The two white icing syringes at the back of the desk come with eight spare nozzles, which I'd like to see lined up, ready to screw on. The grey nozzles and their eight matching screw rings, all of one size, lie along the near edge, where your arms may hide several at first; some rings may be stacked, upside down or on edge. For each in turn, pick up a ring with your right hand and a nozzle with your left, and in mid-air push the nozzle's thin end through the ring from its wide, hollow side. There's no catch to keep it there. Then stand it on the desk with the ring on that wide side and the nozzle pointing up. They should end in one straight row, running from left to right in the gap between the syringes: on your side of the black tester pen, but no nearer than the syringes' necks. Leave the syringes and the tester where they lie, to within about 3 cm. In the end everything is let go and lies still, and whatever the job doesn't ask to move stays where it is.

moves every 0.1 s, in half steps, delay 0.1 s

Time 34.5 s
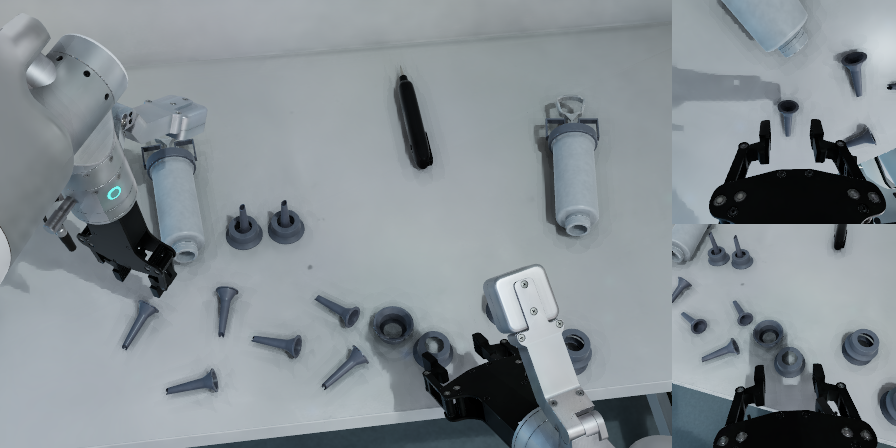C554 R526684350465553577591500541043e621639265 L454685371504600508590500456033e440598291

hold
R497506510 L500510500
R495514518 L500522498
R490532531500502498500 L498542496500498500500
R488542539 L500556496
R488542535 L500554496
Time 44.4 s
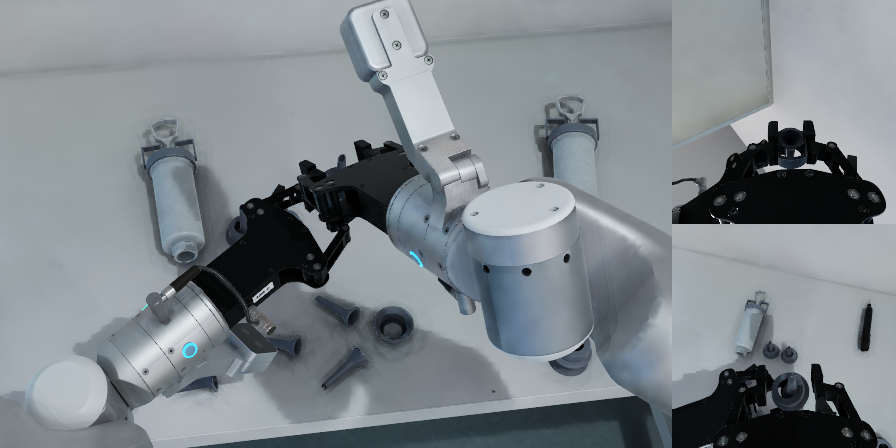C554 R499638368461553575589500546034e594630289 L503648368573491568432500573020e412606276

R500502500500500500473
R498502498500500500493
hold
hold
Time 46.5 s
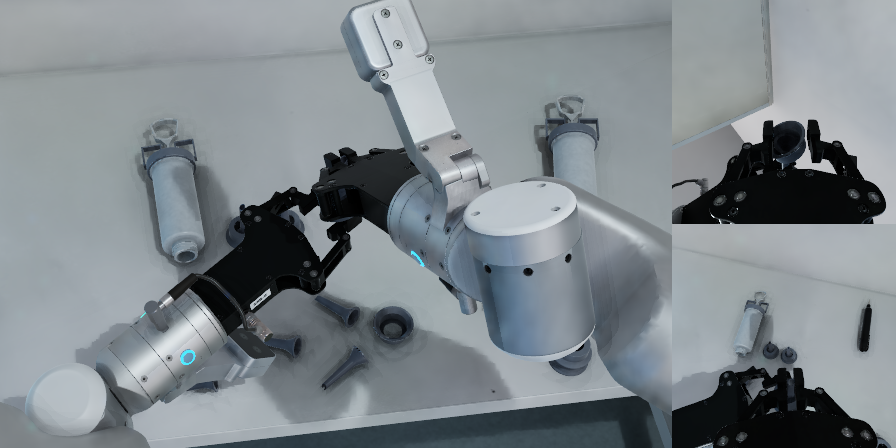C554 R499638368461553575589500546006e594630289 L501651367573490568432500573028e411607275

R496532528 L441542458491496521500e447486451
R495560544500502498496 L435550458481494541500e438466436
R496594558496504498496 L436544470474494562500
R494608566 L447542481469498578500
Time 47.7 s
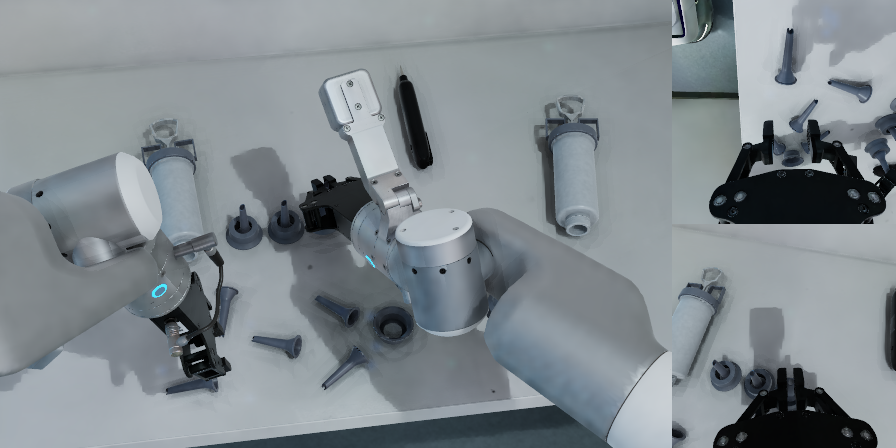C554 R496684397464554576590500543006e575635290 L473682350517598511478493597028e425579281

R502528500 L496518496485508511500
R500520498 L504508500496504504500
R500508500
R500504500 Le492512499
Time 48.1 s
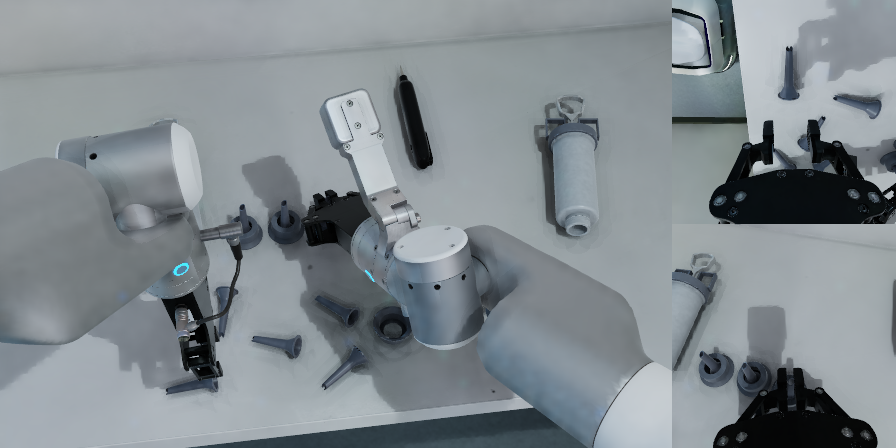C554 R496689397464554576590500543006e573636290 L472684350509600501484500599028e432583286

L500504500e492512499
L502504498
hold
hold
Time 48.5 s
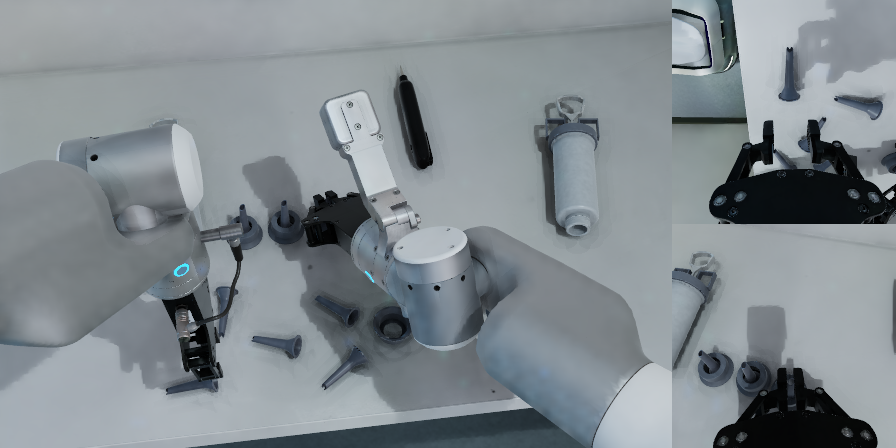C554 R496689397464554576590500543006e572636290 L472685350509600501484500599028e432584286

hold
R500500500500502500540 L500500500500500500506
R500498498500502500540 L500502500500500500506
R507488486500498500536
R514478475500494502516
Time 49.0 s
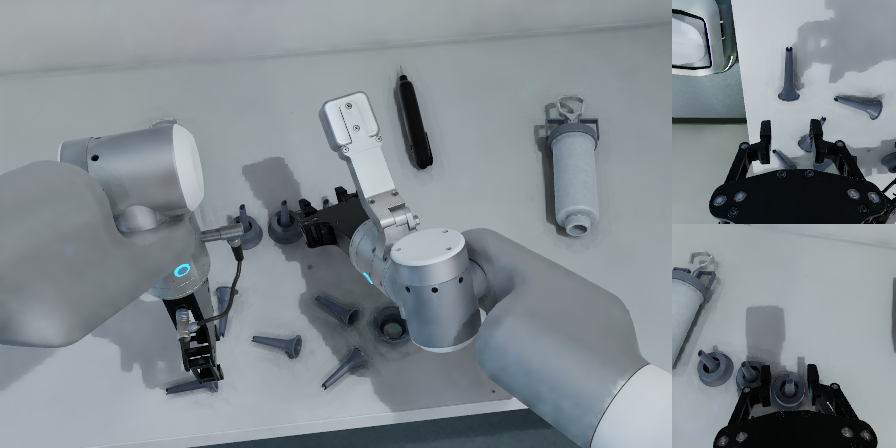C554 R496689397464554576590500543038e574637289 L472685350509600501484500599033e432584286

R537476448502478504500 Le488512499
R551478425504462506500 Le488514499
R576490409507444508500
R577494397511432513500
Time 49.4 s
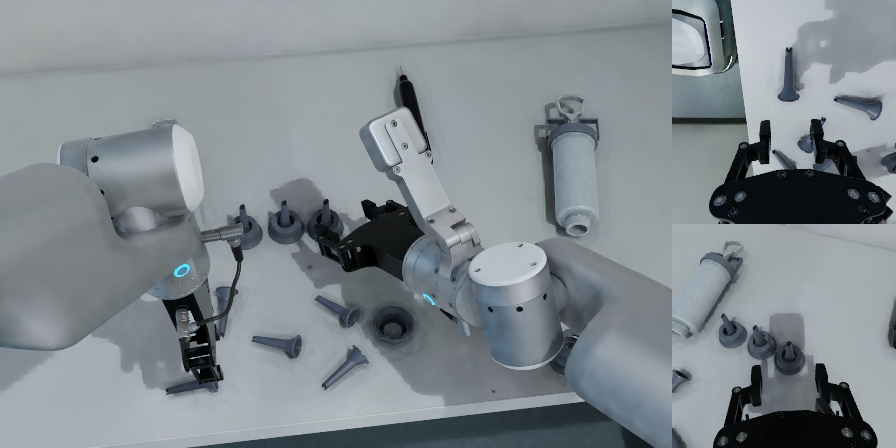C554 R503684385446551567579503561048e594636286 L472685350509600501484500599033e431586286

R588502401513434513500
R582502405515438515500
R562504434511456511500
R549508461508474506500
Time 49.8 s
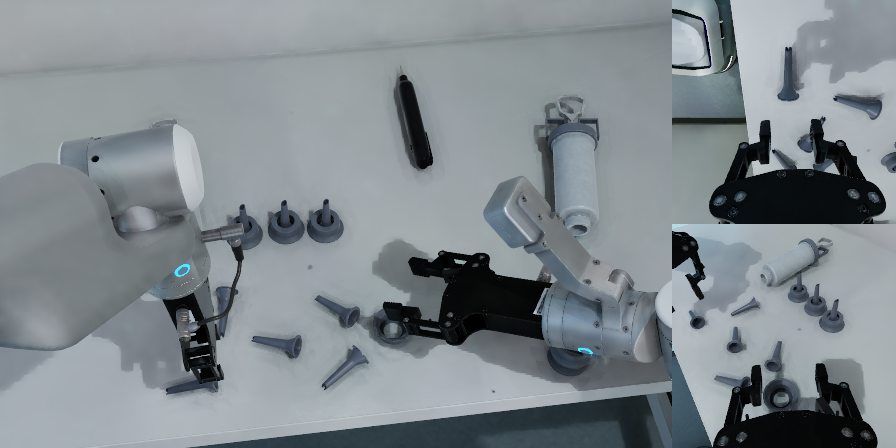C554 R517683365416537539542501591048e615632277 L472685350509600501484500599033e430586286

R519502481506488504500
R512506499
hold
hold
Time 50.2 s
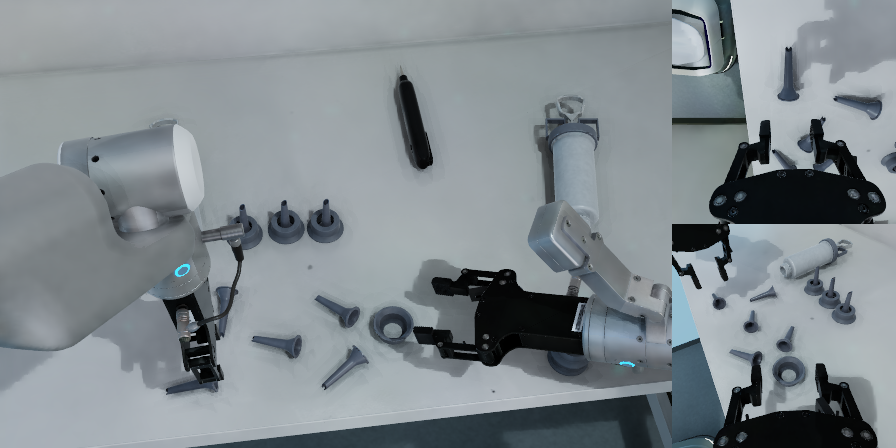C554 R521683361412534532534500594048e617632275 L472685350509600501484500599033e430586286

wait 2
R492508503 L500510500
R482516507 L498520500
R469532508 L498538500
R463542514 L498550502
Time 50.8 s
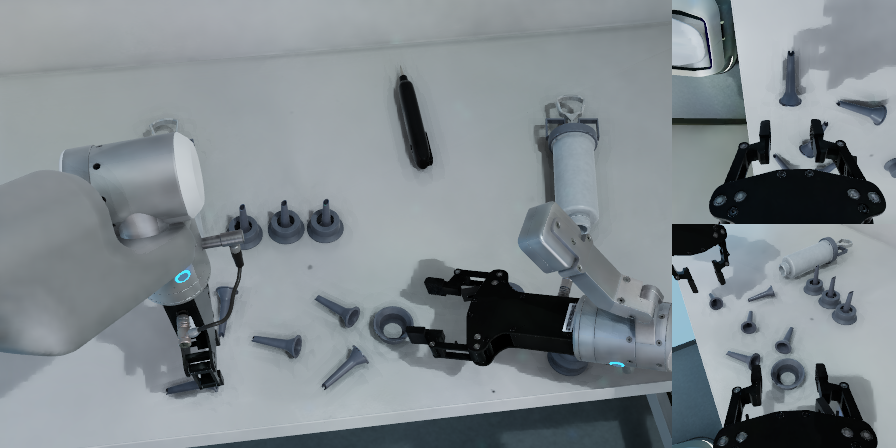C554 R518686362412534533534499594048e613634277 L472689350509600501484500599033e431589286

R465544512 L500550500
R473540510 L502544500
R488528505 L502528500
R494518502 L502518500
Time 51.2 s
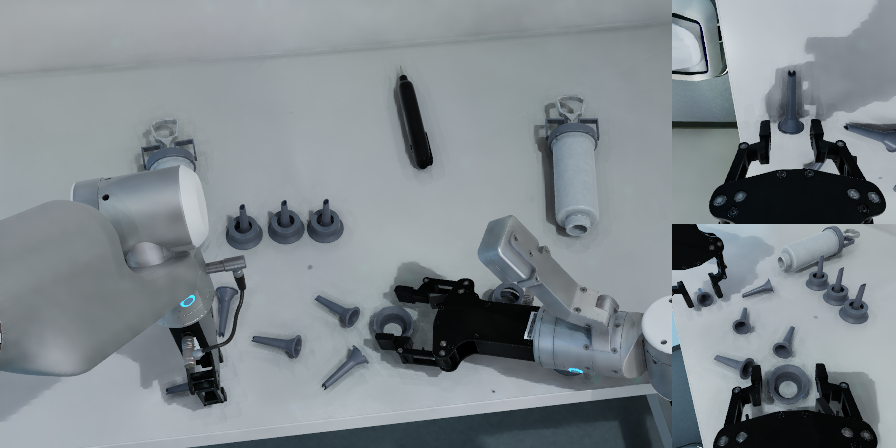C554 R513693364412534533534499594048e607637279 L472696349509600501484501599033e431593287

R500508502 L500508504
L500504502
hold
hold
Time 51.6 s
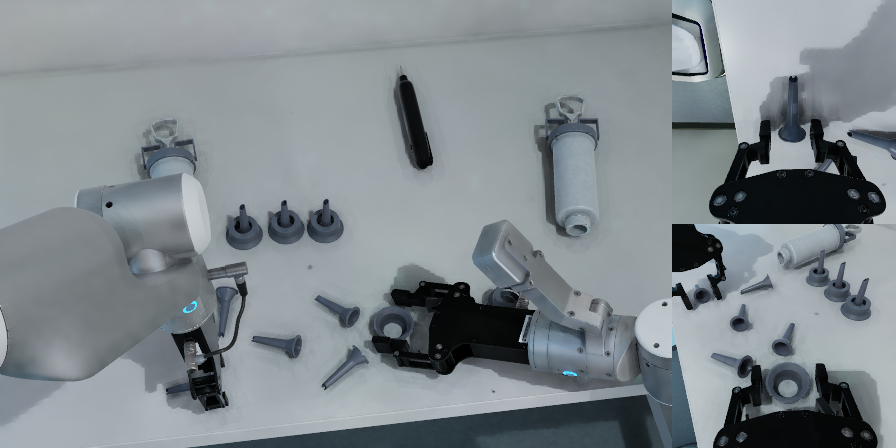C554 R512695365412534533535499594048e605638280 L472698350509600501484501599033e432594287

R500500498498500500472 L500500502502500500466
R500500498498500500472 L500500502502500500466
R500500500500500500481 L500500502500500500478
R500500500500500500490 L500500502500500500481
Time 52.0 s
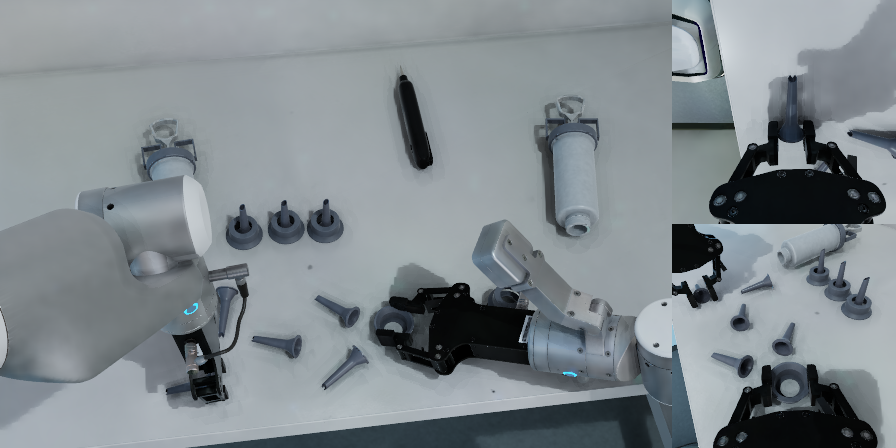C554 R512695364412534533535500594031e605638280 L472698350509600501484500599020e432594287

R500500500500500500490 L500500500500500500481
R500500500500500500491 L502500498500500500481
hold
hold
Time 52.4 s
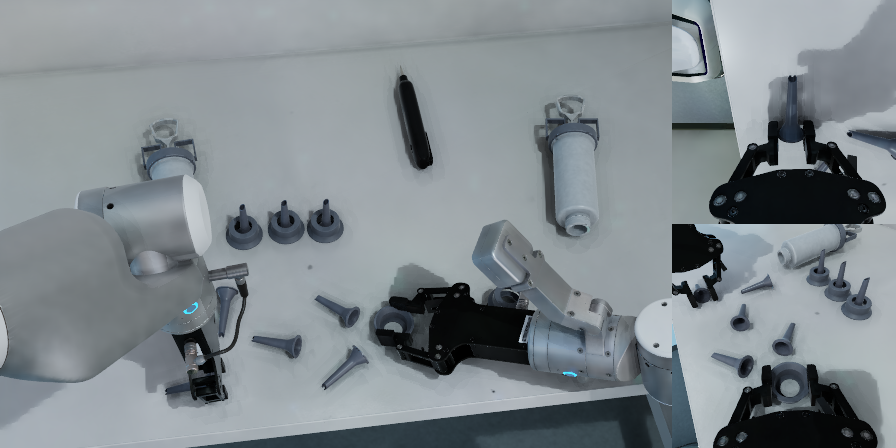C554 R512695364412534533535500594031e606638280 L472698350509600501484500599020e432594287

R500492500 L500490502
R500482500 L500482502500498500490
R500466502516496497490 L506470504504478494490
R500452504532494494490 L512462507509462489490
R500450504553492487490 L519462511513440479490
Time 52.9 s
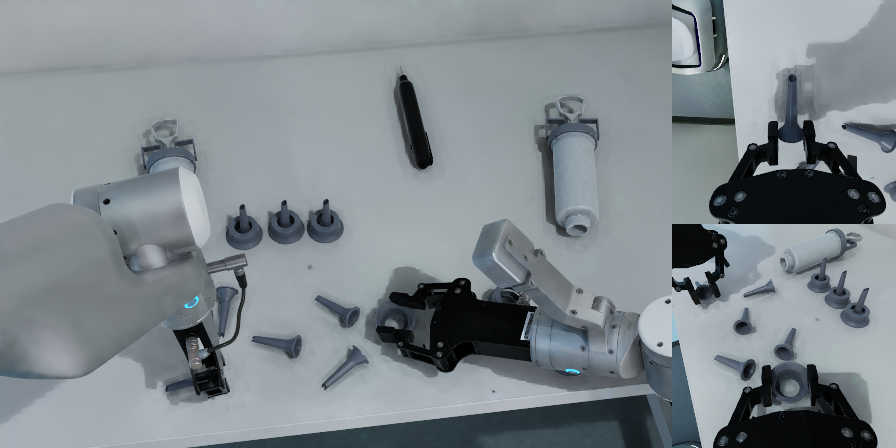C554 R512691364412534534533492594031e608636279 L473694350510599504474499596020e429594286

R498452502567490484490 L527468516514422471490
R496454500573488481490 L528478508508418460490
R496456500573490479490 L530480506507418454490
R496454500574492477490 L526482508503418452490
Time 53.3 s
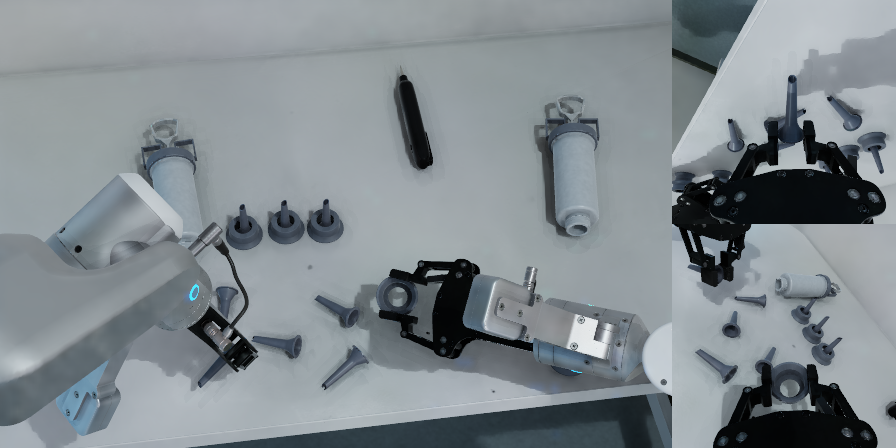C554 R512681365414526544521439577031e613633278 L478687355526593526423504564020e415603278

R496456498574492477490e517496489 L527480510499416446490
R496456500572494474490e515498489 L523482509494420441490e461538457
R498458502570498474490 L522484507492426439490e468532460
R498456500570498472490 L521482509490432437490
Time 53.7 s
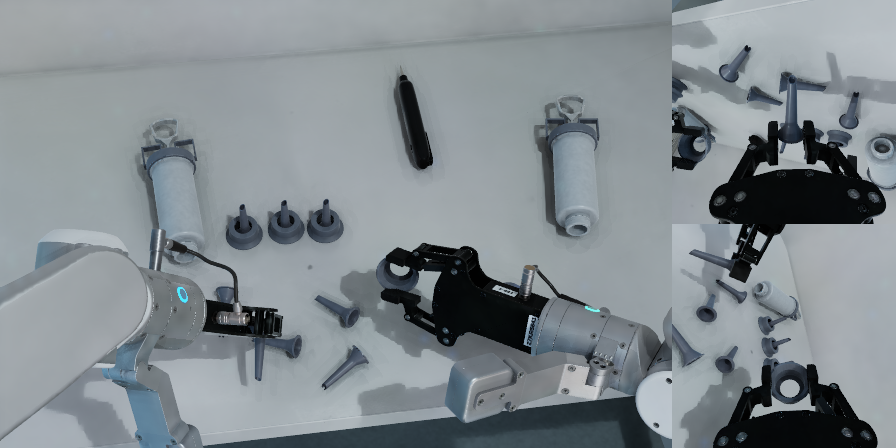C554 R512674365416518551505409540031e616631276 L484683357541581542409537518020e407614270

R498456500570498470490 L524482507486436435490
R498456500572502468490 L523482509480440431490
R496456500570504468490 L527482510479444427490
R496456498568504466490 L523482511477450424490
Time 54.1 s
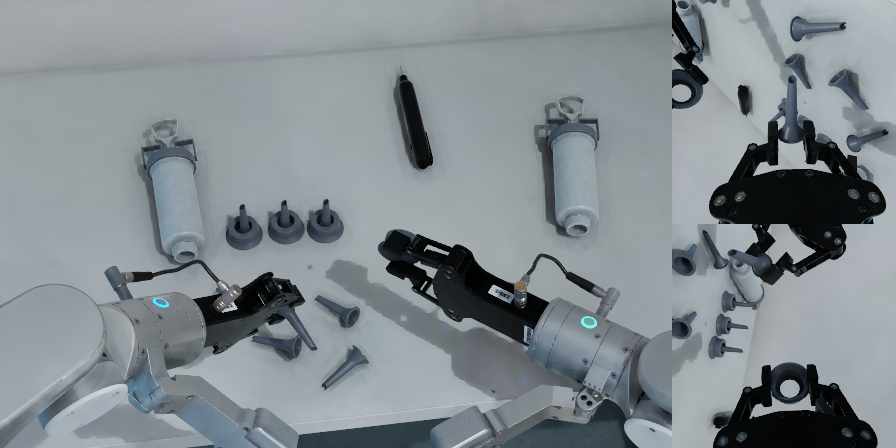C554 R512665366420508559479404483031e618628276 L490677361555560558446578470020e404622262

R496456500568504466490 L525482510475454420490
R498456500568506464490 L523482513473460420490
R496456500568510464490e500494504 L525484512469464418490
R496456500567512462490e498494506 L527482514467472416490e523566477
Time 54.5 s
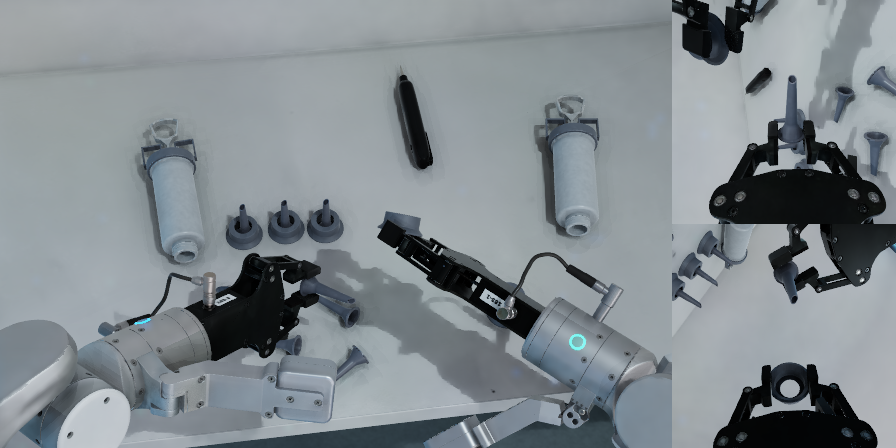C554 R512657366424497565453433442031e618626277 L496672363565536566509583446020e405633257

R496458500565514462490 L525484512467476414490e531570478
R494458500563514462490 L525484514463482414490
R490458499563514462490 L527484512461490413490
R474470500548512471490 L525480514465496418490
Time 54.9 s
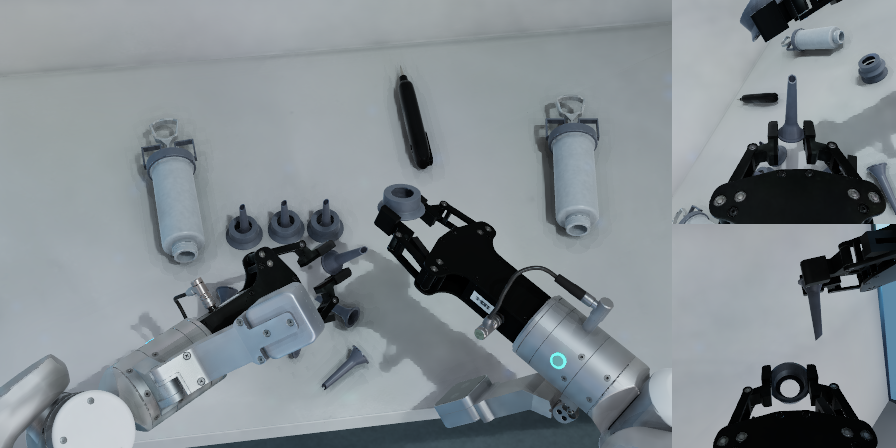C554 R512650366429488569435475429031e617624279 L501667366571514569554551433020e410643255

R460480503535510478490 L525484514465500422490
R458494505519504487490 L517490511474502442490
R464500506506502496490 L514494507482502461490
R480502505 L504496504491502481490
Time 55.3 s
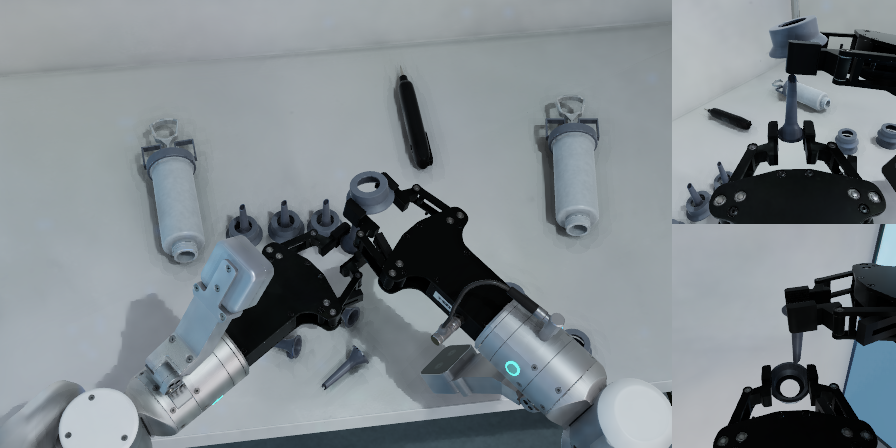C554 R505647367431483570429499430031e612623284 L505664368573493568568505427020e418651255

R492502501
hold
hold
hold
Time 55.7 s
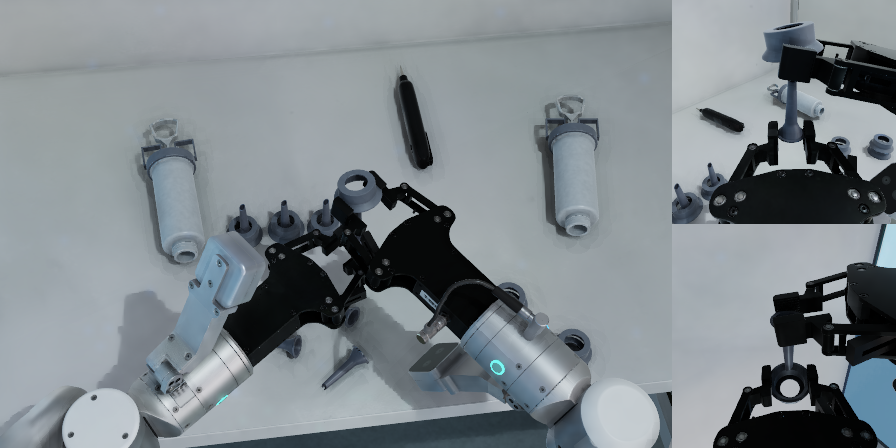C554 R503648367431483570429499430031e610623285 L506664368573491567568500426020e420652255

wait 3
R500504498 L500498500
R498510498 L500496500
R498520498 L500482500
R498526498 L500468500
R500522498 L498468502
R500512498 L498478502
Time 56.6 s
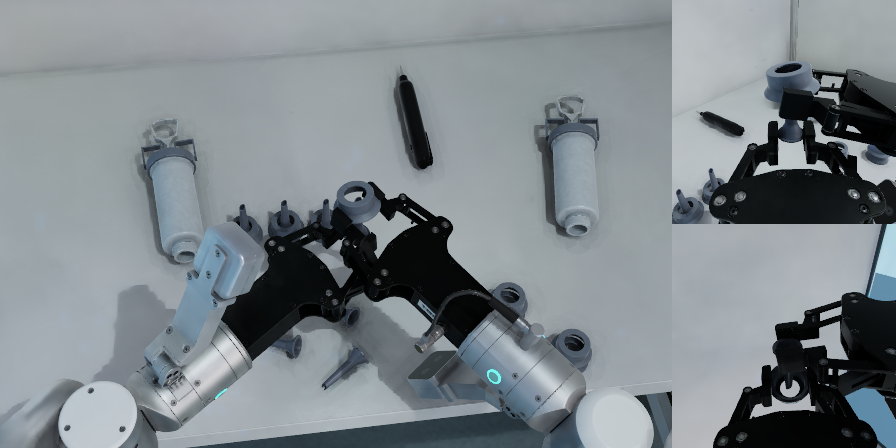C554 R503651367431483570429499430031e609625285 L506660368573491567568500426020e419652255

R500504500 L498490502
L498494502
hold
hold
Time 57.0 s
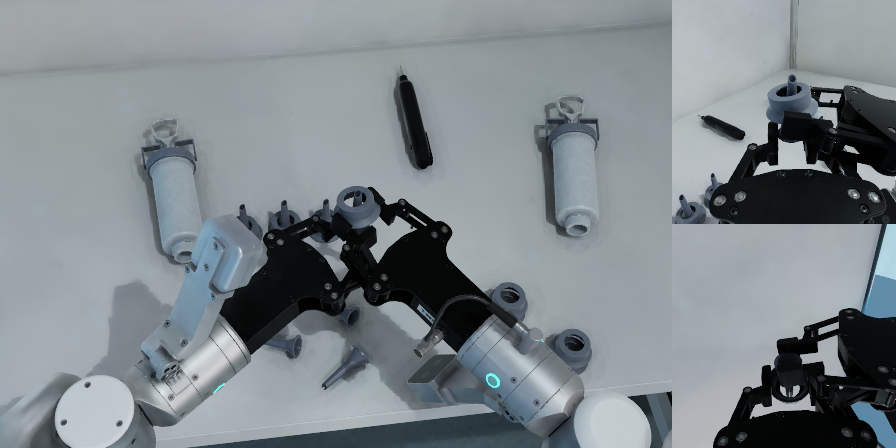C554 R503652367431483570429499430031e608626285 L506658368573491567568500426020e418651255

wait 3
R500500500500500500516
R500500500500500500515
R500500500500500500512
hold
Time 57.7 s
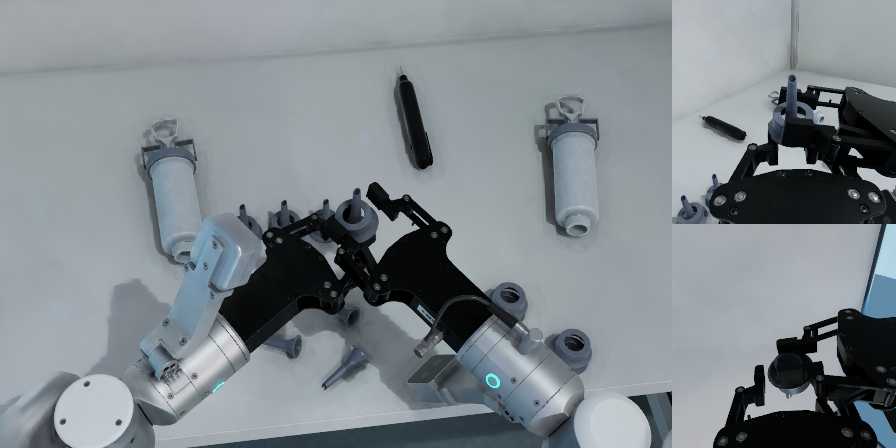C554 R503653367431483570429499430044e608626285 L506658368573491567568500426020e418651255

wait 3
R502500498
R504500496
R517494483
R530488470
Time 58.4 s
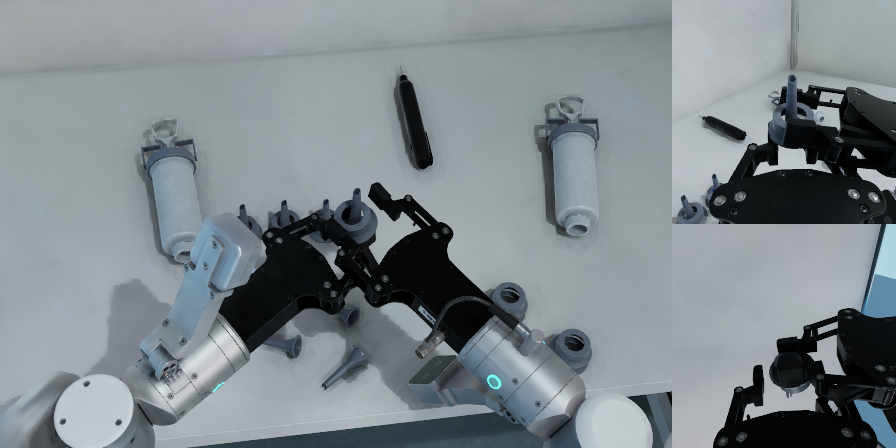C554 R503653366431483570429499430045e609625284 L506658368573491567568500426020e418651255

R536458466496498502500
R534426468494498506500
R523432481471498522500
R512460493446496537500
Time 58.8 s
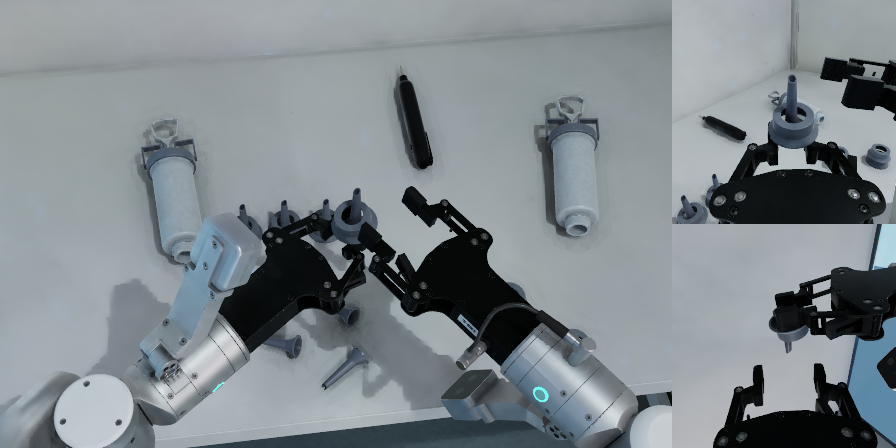C554 R510645360431485571429491430045e618621279 L506658368573491567568500426020e418651255

R504480496435496546500
R506486500431500550500
R502494500428502554500
R502492500428504554500
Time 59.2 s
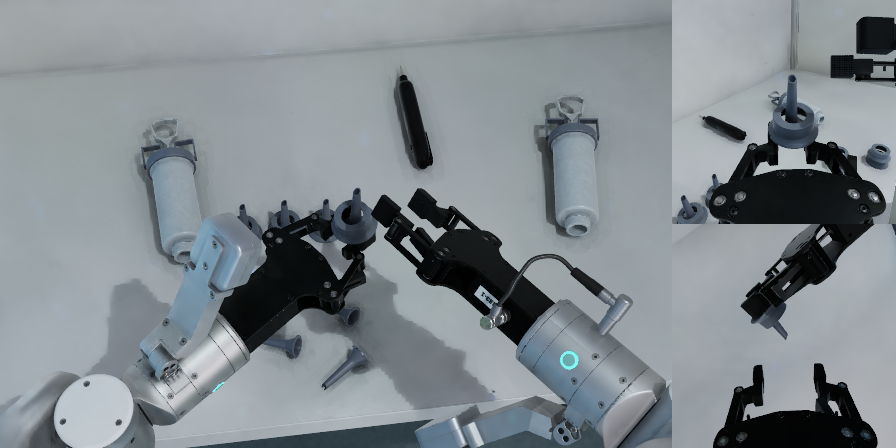C554 R512642361434499575442437448045e623620276 L506658368573491567568500426020e418651255

R500494500430508554500
R498490500430512554500e499532486
R494494500430516554500e493540490
R492492499432518556500
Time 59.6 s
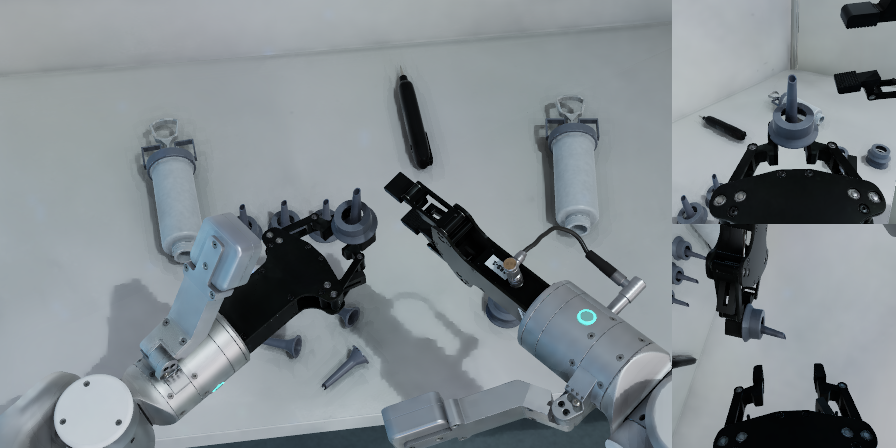C554 R513643361438514577472404495045e623624273 L506658368573491567568500426020e418651255

R492494499434522556500
R492494501436526556500
R486494499436528556500
R486494499436532556500
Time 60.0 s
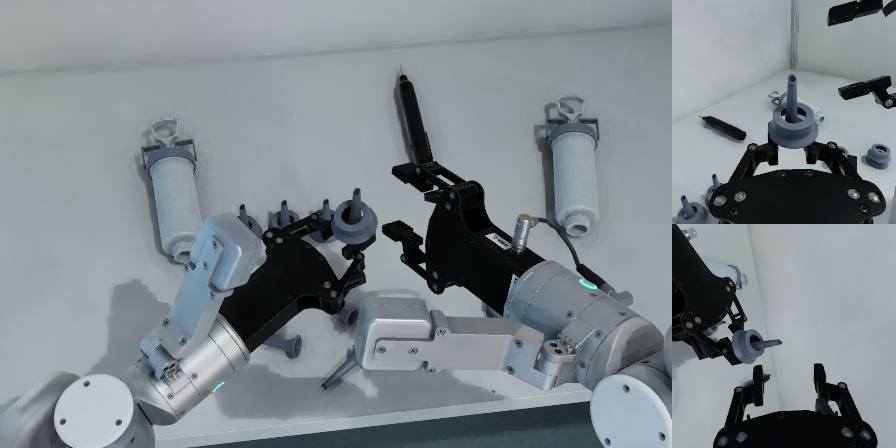C554 R512643362443528577515411544045e618633273 L506658368573491567568500426020e418651255

R484492501438536556500
R484492501440538556500
R484496503442540554500
R484498503442544554500
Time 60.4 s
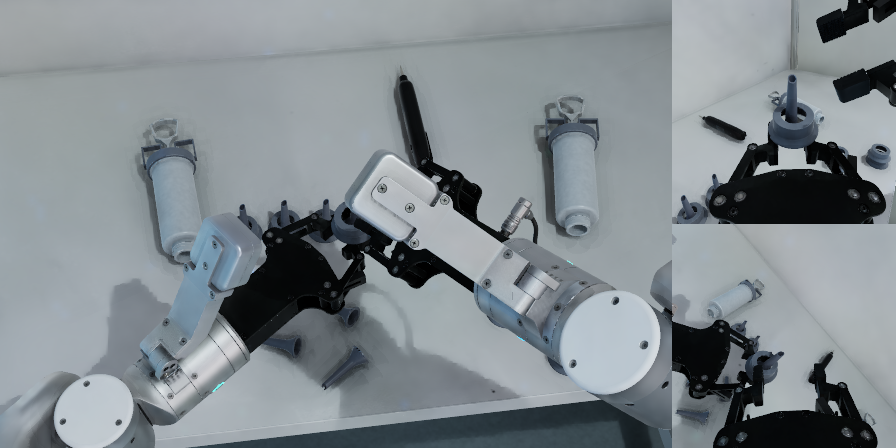C554 R509642362450542576559452565045e603646274 L506658368573491567568500426020e418651255

R482502507449542551500
R485504511457540541500
R489516523474526524500
R480522531487512513500
